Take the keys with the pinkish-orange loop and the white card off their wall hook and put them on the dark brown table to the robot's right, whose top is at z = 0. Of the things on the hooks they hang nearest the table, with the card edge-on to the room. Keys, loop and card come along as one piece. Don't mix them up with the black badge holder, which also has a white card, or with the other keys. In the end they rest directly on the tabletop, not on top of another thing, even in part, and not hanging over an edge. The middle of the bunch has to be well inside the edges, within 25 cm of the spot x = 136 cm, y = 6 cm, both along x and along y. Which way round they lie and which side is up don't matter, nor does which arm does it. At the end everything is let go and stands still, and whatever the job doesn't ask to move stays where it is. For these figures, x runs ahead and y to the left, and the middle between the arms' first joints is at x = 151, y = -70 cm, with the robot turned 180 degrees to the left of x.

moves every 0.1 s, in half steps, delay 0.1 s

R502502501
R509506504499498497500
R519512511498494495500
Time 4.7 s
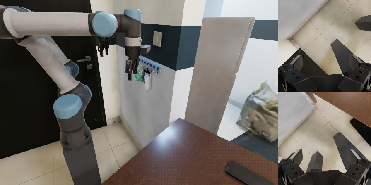C528 R492570429498600500473500404085 L432570540498600498477498403085

R531520518498490490500
R543528526497486486500
R555536535497480481500
R565544546496476479500
R571550557496472474500
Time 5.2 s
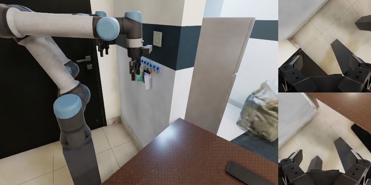C528 R497573432504600499478500402085 L432570540498600498477498403085

R575556568497470472500
R575560579497468468500
R573564589497466466500
R568564600496464463500
R559564609497462462500
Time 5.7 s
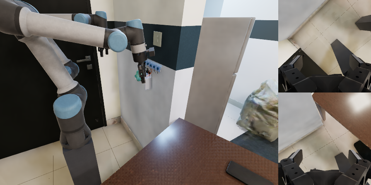C528 R510581444522598500496501400085 L432570540498600498477498403085

R550564616498460460500
R538562622501460459500
R526560625501460457500
R512556627503460458500
R497550626503462458500
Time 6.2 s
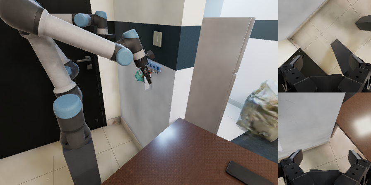C528 R517590462542590507516500401085 L432570540498600498477498403085

R483546624505462459500
R470540618505464459500
R460536611506466461500
R451530601508468462500
R445526591507470464500
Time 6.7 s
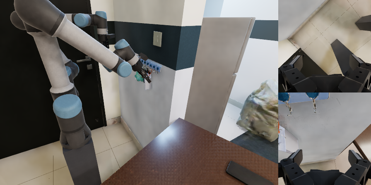C528 R515595479557580518533498406085 L432570540498600498477498403085

R441522581507472468500
R438518571508474471500
R439514560507478475500
R443512549508480477500
R448510538506484481500
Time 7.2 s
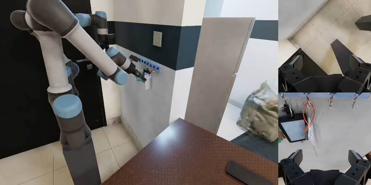C528 R506597492567567531546495412085 L432570540498600498477498403085

R457508529505488485500
R468506519502492490500
R478506510501494494500
R487506505
R493506501
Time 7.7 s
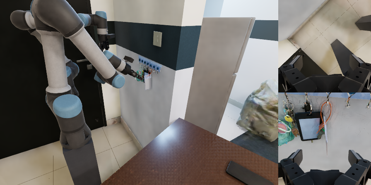C528 R501598496569562536550494414085 L432570540498600498477498403085

R496506500
R496506498
R496506498
R497504497
R499502497
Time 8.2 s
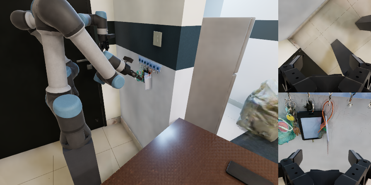C528 R500598496569562537551493414085 L432570540498600498477498403085

hold
hold
hold
hold
R511506500500500500460
R522512501498498499460
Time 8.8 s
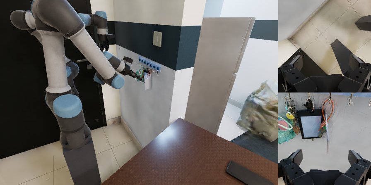C528 R500599496569562537551493414085 L432570540498600498477498403085

R525514502498496499460
R531518505498494499490
R534522508498494499460
R529520508498494499476
R530522511498496499487
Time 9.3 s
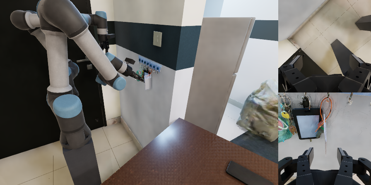C528 R504601496569563537553492415045 L432570540498600498477498403085

R529522513498498499487
R527520514
R527520514
R524520515
R522520514
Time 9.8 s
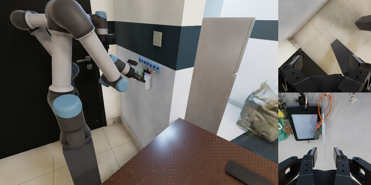C528 R508604497569563537553491416032 L432570540498600498477498403085

R520518513
R519516512
R517514512
R517512512
R515512511
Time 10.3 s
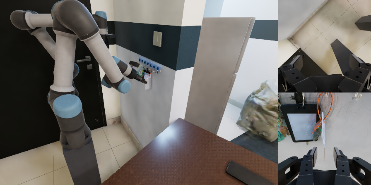C528 R511607499569563537553491416032 L432570540498600498477498403085

R513510510
R513510510
R512508507
R510508507
R510506507
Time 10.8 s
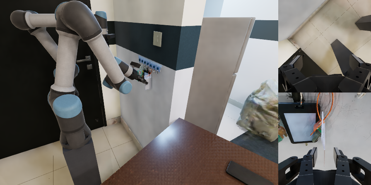C528 R512608500569563537553491416032 L432570540498600498477498403085

R508506506
R508506508
R508506508
R508506508
R508504508
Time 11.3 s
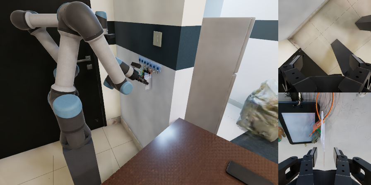C528 R513609500569563537553491416032 L432570540498600498477498403085

R507504505
R507504505
R507504505
R508506506
R508506508
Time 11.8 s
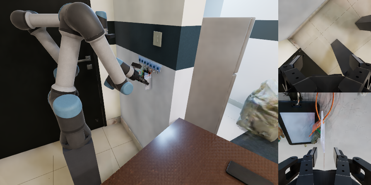C528 R514610500569563537553491416032 L432570540498600498477498403085

R508506508
R506504507
R505502504
R503500503
hold
